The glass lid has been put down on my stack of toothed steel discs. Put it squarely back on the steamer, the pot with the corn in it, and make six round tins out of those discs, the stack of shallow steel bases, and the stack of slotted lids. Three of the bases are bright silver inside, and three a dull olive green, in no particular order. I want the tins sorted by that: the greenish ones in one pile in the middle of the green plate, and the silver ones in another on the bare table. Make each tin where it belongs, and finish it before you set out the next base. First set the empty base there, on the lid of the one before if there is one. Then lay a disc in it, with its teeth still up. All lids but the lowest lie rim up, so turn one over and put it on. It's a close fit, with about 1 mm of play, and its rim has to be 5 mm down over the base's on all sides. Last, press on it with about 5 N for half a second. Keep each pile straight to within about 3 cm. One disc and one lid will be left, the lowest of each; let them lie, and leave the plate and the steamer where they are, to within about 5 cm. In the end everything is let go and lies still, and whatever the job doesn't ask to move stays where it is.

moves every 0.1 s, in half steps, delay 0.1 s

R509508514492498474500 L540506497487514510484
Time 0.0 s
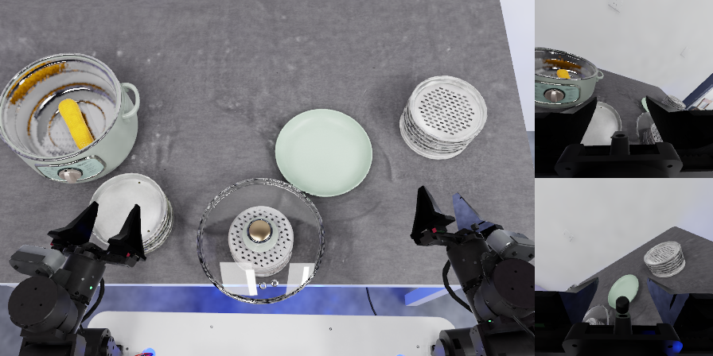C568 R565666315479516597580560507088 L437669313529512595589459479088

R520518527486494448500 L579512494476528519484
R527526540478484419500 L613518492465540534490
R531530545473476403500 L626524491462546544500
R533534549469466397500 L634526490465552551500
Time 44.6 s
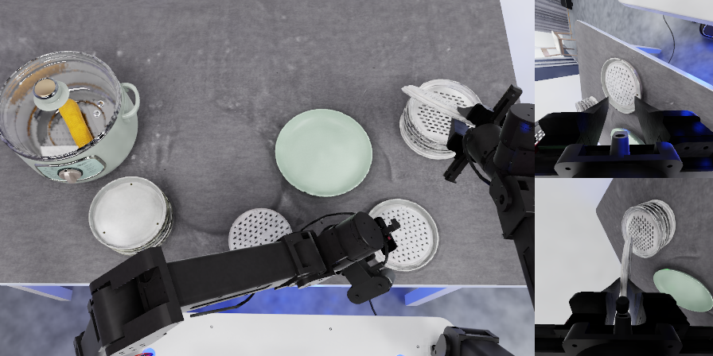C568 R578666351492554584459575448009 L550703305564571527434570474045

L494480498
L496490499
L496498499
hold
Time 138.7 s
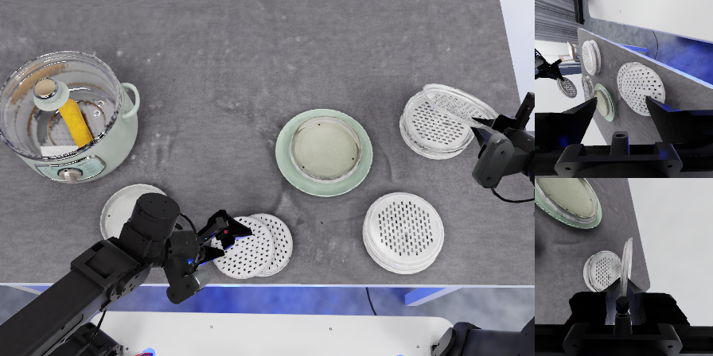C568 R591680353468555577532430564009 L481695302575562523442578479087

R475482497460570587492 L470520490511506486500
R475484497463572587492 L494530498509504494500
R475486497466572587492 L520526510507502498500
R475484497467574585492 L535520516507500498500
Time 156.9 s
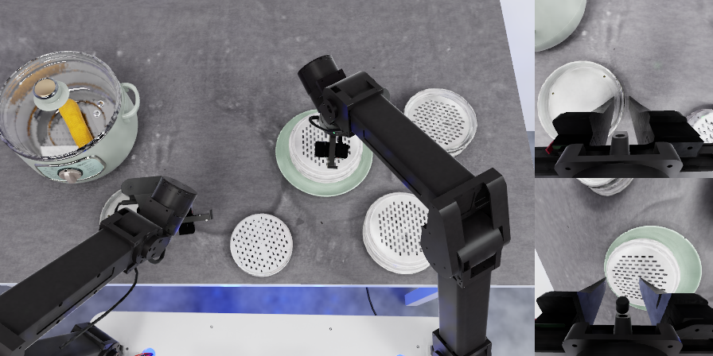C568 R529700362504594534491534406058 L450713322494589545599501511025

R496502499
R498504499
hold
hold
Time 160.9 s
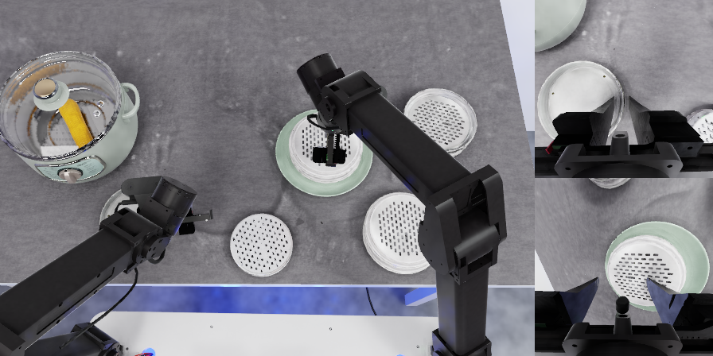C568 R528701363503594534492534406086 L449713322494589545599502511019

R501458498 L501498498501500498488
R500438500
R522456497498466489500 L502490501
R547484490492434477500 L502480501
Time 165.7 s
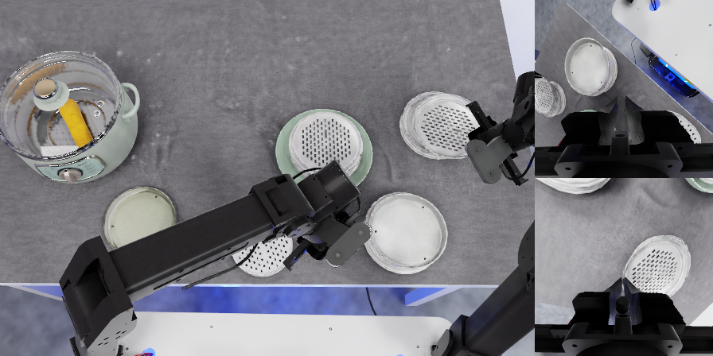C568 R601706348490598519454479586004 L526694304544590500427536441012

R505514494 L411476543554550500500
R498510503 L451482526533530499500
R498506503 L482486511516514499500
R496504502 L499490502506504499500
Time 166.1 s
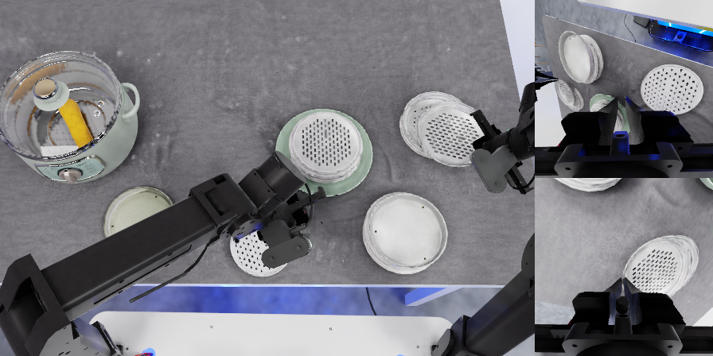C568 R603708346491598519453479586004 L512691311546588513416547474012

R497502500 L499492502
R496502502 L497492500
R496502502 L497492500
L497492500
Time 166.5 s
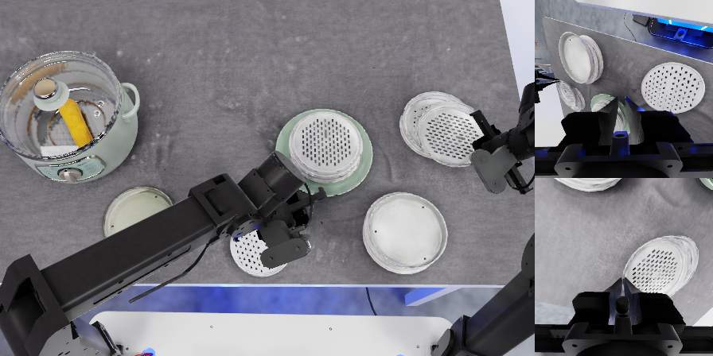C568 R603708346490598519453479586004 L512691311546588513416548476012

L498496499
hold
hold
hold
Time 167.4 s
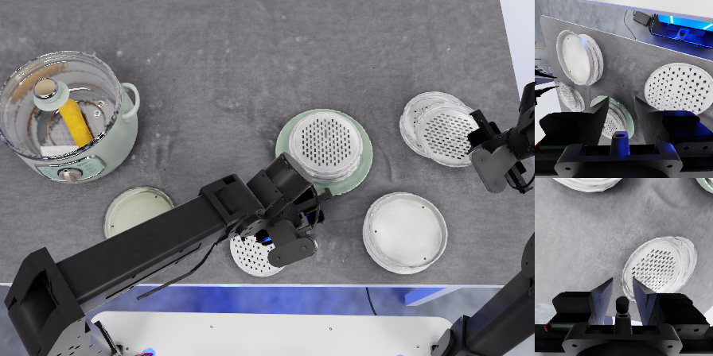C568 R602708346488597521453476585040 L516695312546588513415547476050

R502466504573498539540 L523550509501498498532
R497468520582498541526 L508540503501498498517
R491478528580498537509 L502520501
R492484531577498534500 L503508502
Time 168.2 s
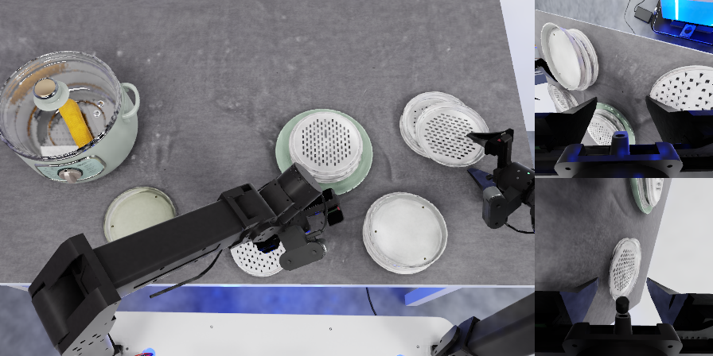C568 R598705351457552574474415546086 L519704313546588514416548476087

R497500525
R500500517
R504500508
R506500505
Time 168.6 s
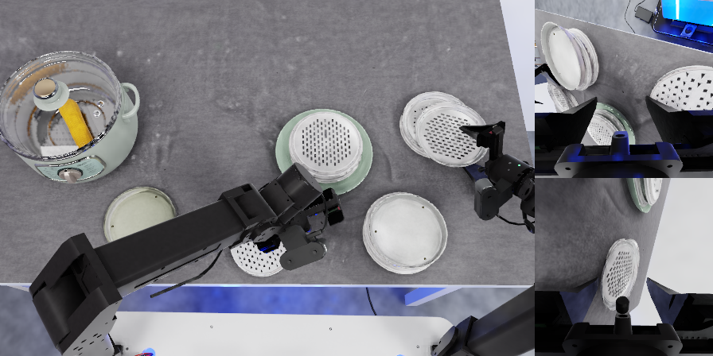C568 R596706354457552574475414545086 L519704313546588514416548476087

R506500505
R508500503
R508498503
R503498502
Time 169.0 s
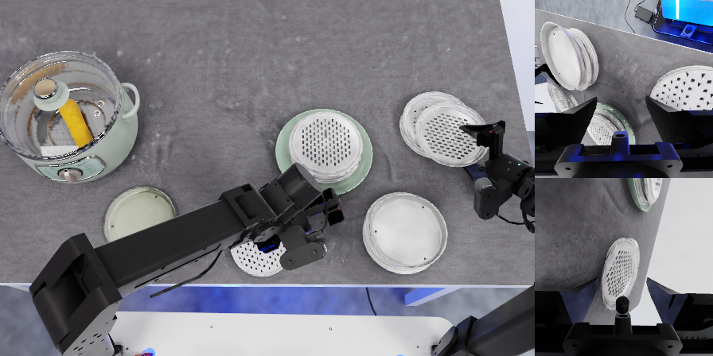C568 R597706355458552574475415546086 L519704313546588514416548476087

R503500502
hold
hold
hold
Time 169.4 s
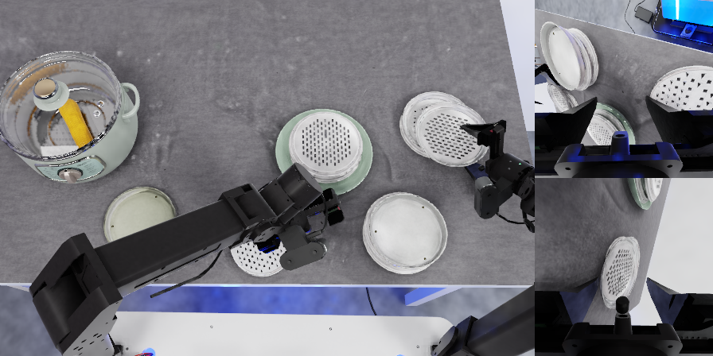C568 R597706355459552575475415546086 L519704313546588514416548476087

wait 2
R500492500500500500460 L490498497
R500484500500500500460 L479498495
R498474499500500500460 L475496494
R498468499500500500460 L475494494
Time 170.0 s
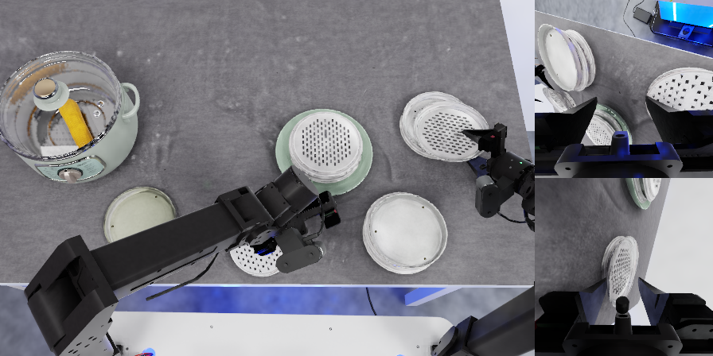C568 R597704355459552575475415546049 L517705312546588514416548475087

R498462499499500502460 L475496494
R497458498499498502473 L474496491
R498452496499498502491 L476496489
R496448495500498500491 L477496491
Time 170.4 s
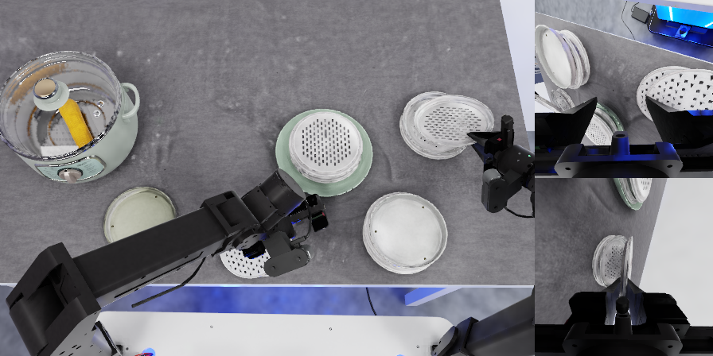C568 R597697355459552575475415546009 L512705310545588514416548475087

R495442496500498500491 L485480494499504494500
R497440498 L491466496502504491500
R492456487484512525491 L450456483507502470500
R485472476469526549491 L405458470512502454500
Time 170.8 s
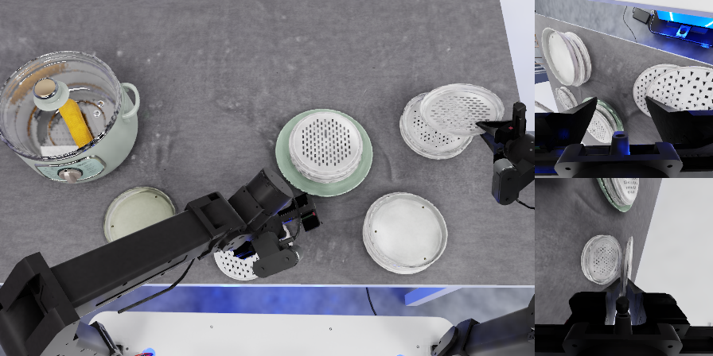C568 R597686355459552575477415547009 L508701309550585515418552476087

R481478466453538570491 L370464461517504440500
R479472465449544579491 L359470458521504431500
R477468463445548584491 L393490463518506449500
R476470462444550586491 L433504473514508468500
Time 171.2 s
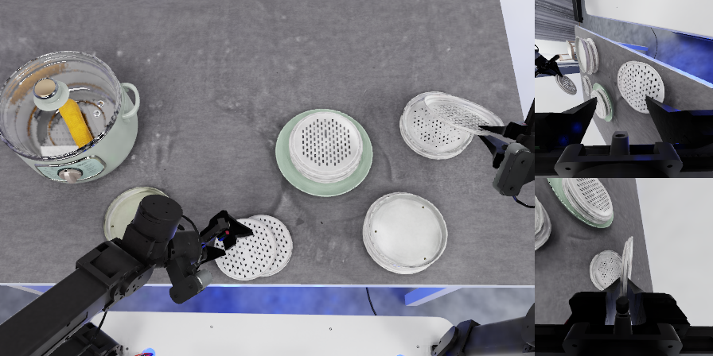C568 R595682350456556570522431569009 L481697303575562524441578479087

R476468462443550584491 L474520485509508484500
R476466462441550583491 L496530492506506492500
R475466464441550583491 L522526504505504496500
R475468464439552582491 L538518513505502496500
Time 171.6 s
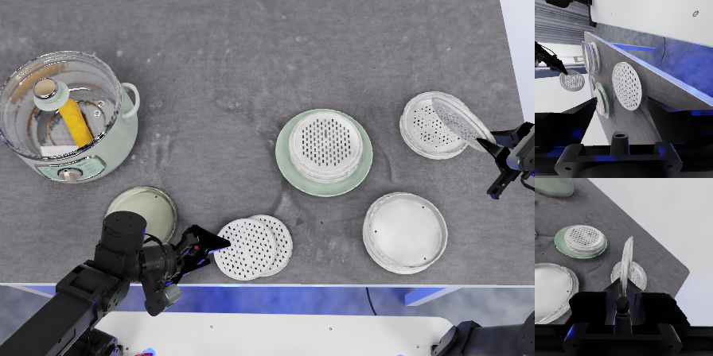C568 R592678343450557565568481570009 L476703300581554523449584483087

R475466464439552579491 L535508516
R476464465440552578491 L528504516
R478468469448544566491 L517500510
R482474474457534555491 L511498508
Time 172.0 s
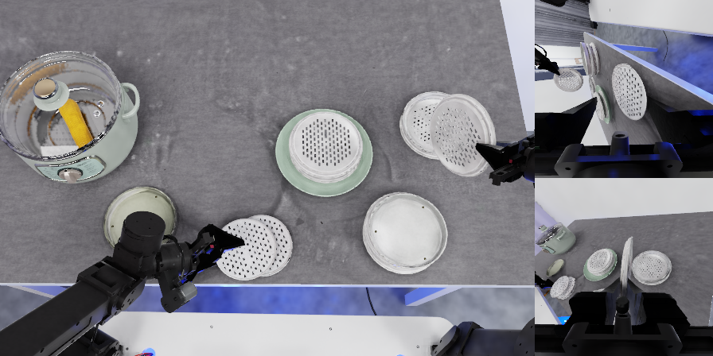C568 R588673337444557560583539540009 L482706302581553523449585484087

R488482486476518532491 L506496505
R494486495494508515491 L503496502
R497490500 L502494504
R497490500 L500496503
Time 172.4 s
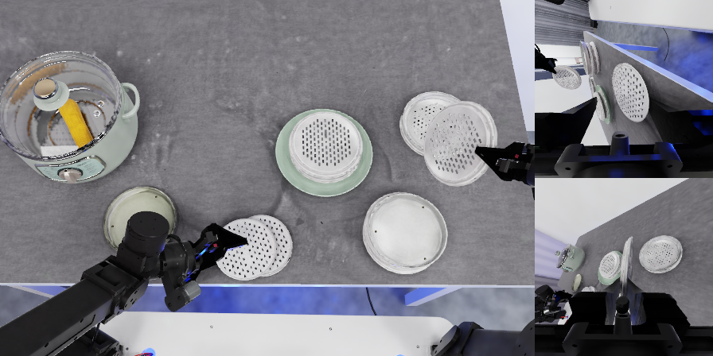C568 R586671334442556558578559521009 L483706302582553524450585484087

R497490500 L500496503
R497490500504498501491 L500496503
R499492502 L502496501
R499494502
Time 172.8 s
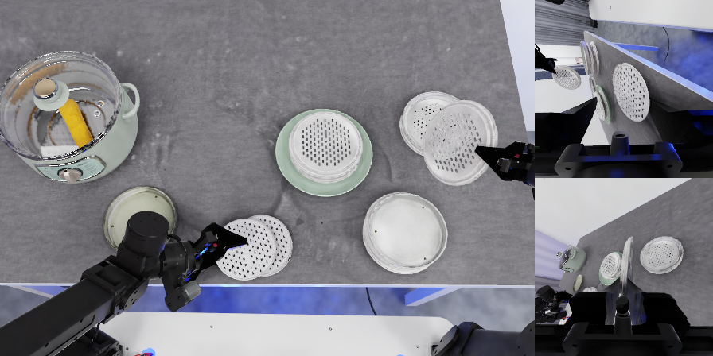C568 R586671334441555559577559521009 L483706302582553524450585485087

hold
hold
hold
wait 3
L500496500500500500460
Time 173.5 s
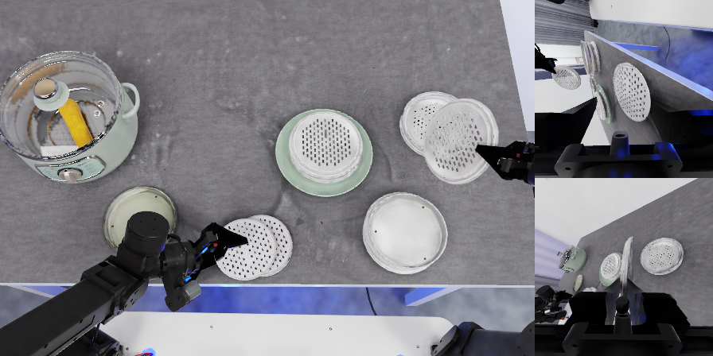C568 R586670335441555559578559522009 L483705302582552524450585485087

L500490500500500500460
L498484499499500502460
L498480499499500502460
L498478499499502502460
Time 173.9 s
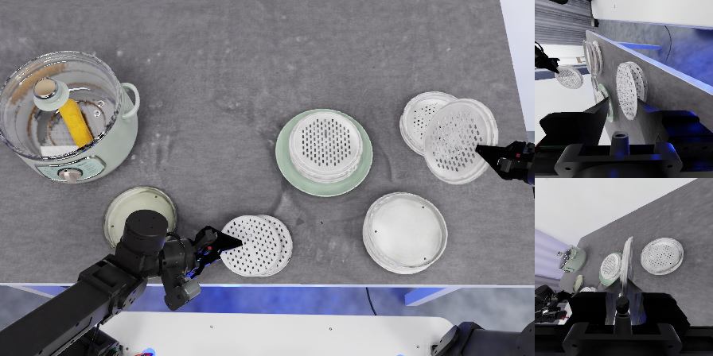C568 R586670335441555559578559522009 L483702303582552525450586486036

L498476496499502502472
L498470496497502500490
L496472495496500502490
L496466495496500502490
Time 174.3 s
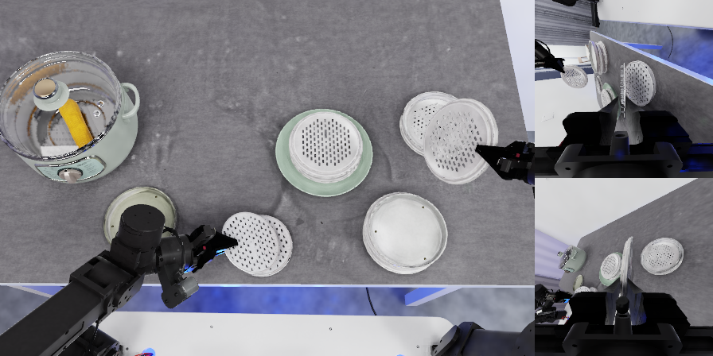C568 R586670335441555559578559522009 L483696303582552525450586486011

L498462496
L540456500496500505490
L580452502495498506490
L616450508498494506490
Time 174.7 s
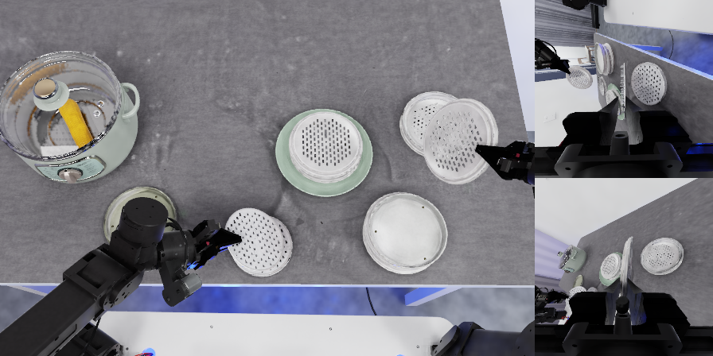C568 R586670335441555559578559522009 L488688303581553524449585486011

L630454512498490506490
L641462515499490504490
L643470516499488502491
L644480517500488500491
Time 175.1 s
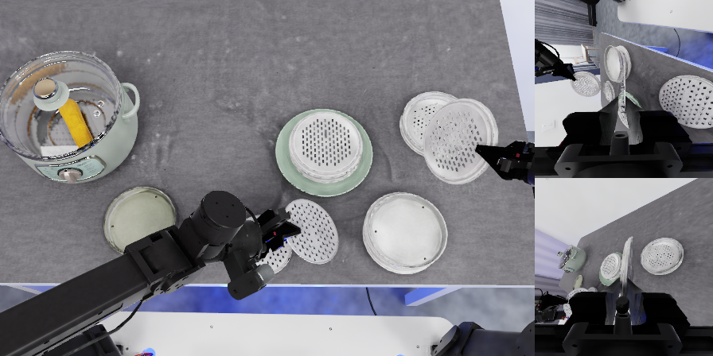C568 R586670335441555559578559522009 L514680304578557525445582484011

L645484515501488498491
L646498514501490496490
L646508514500490493490
L624532514500492493491
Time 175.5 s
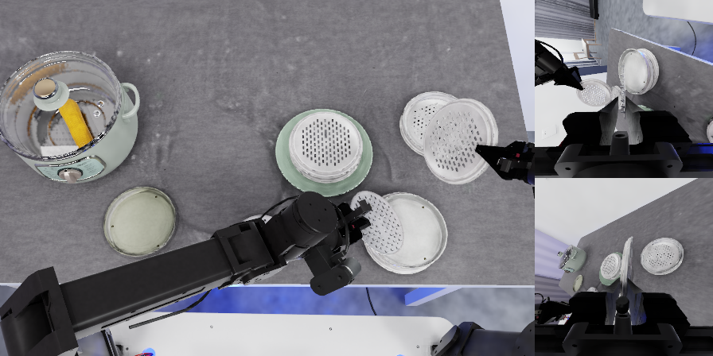C568 R586670335441555559578559522009 L542679306577556530447583481011

L600548512500492493490
L554554508501494496490
L522552504
L506528505
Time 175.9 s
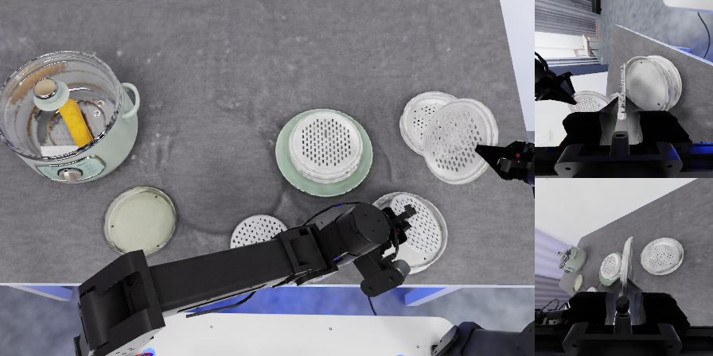C568 R586670335441555559578559522009 L558688307577554532449584480011

L504514505
L502502504
L502502504
L500504503
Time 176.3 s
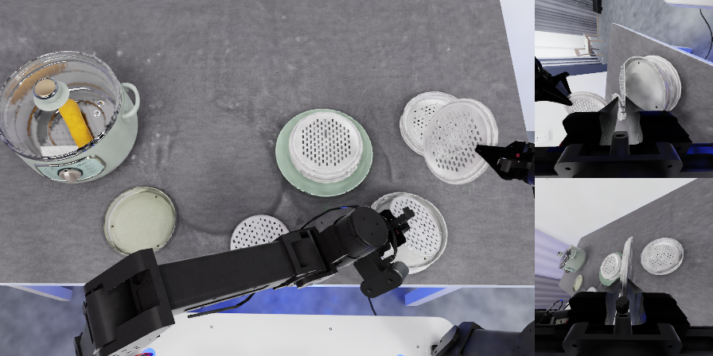C568 R586670335441555559578559522009 L558690308578554533450584480011

L500504503
L500504503
L500504503
hold
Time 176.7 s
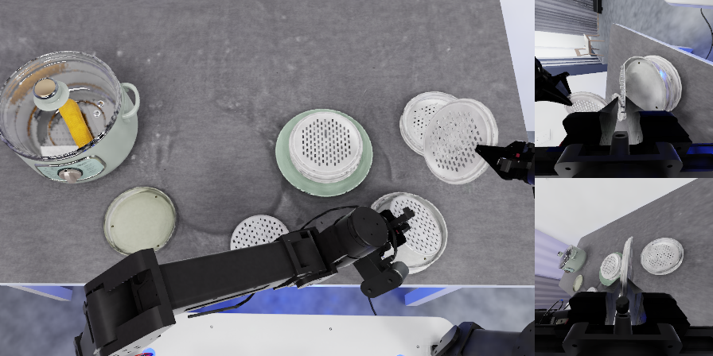C568 R586670335441555559578559522009 L558690308578553533451585480011

hold
hold
hold
L500512503498500503536
L502522504497500508536
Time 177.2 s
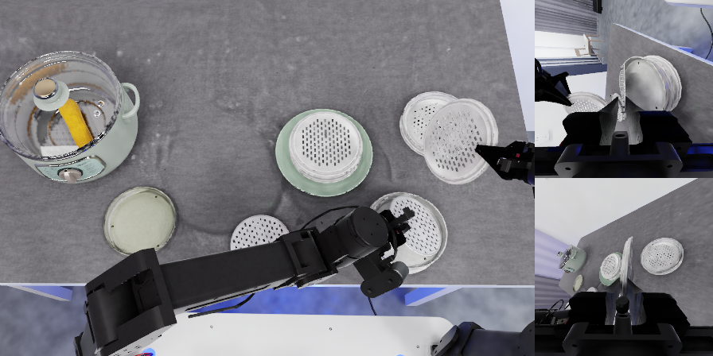C568 R586670335441555559578559522009 L558691308578554533450584480014

L502522501494502511528
L498518499494502515508
L496516495493502517500
L493520492493502517500
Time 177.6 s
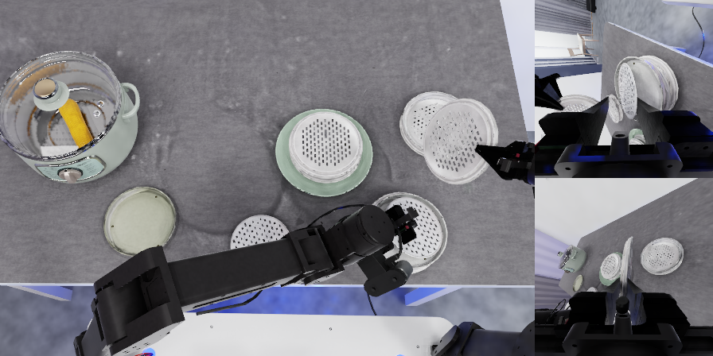C568 R586670335441555559578559522009 L559694308574559532445581478045

L487526490491502518500
L483528490491502518500
L478518489494502515500
L475508487493502512500
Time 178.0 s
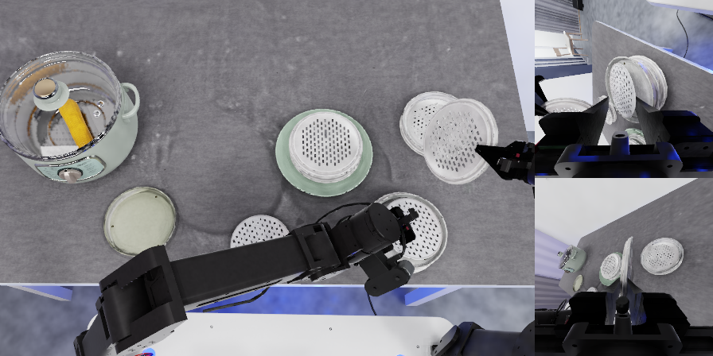C568 R586670335441555559578559522009 L557697307568567529438574475045

L478496486494502511500
L481488489495502506500
L475474487
L470460483
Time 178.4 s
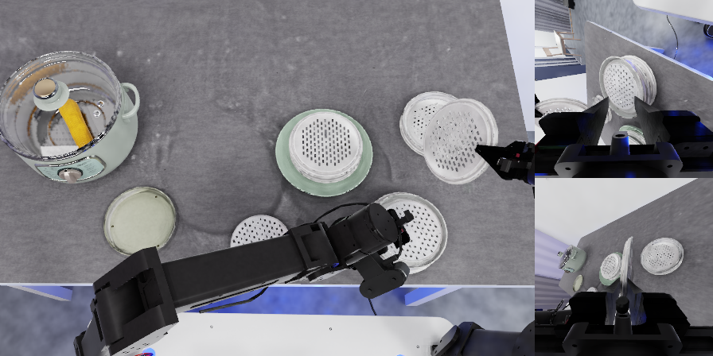C568 R586670335441555559578559522009 L553697306564571528434570473045

L478458486
L490462490
L495480494
L496490495
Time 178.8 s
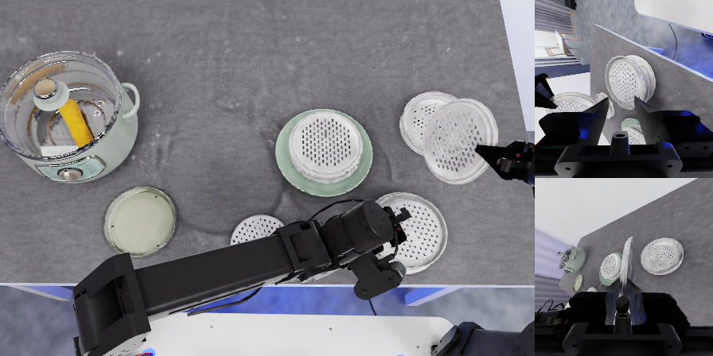C568 R586670335441555559578559522009 L550690305564571528434570473045

L498498493
L499498494
L499498494
L499498494
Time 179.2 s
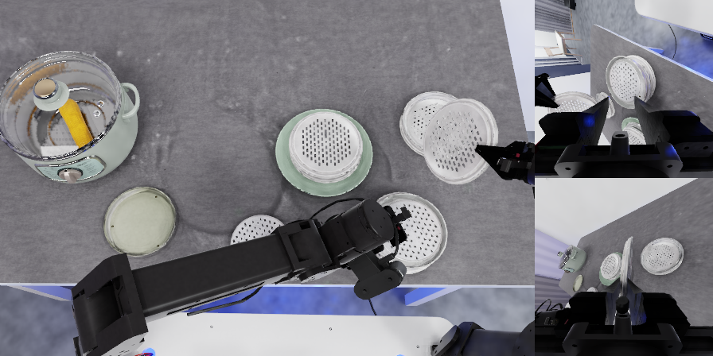C568 R586670335441555559578559522009 L550689304564572528434570473045

L498500496
hold
hold
hold
